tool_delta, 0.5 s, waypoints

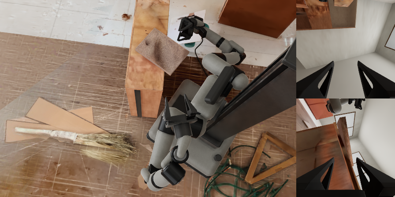R 166 1159 721, -61 -25 -75, 0 -95 32, 61. L 96 831 262, -18 -7 98, -98 -2 -18, 64. Camera 1743, 0 95 30, 100 0 0

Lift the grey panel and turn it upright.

R522527519530502478501 L500500500500502500501
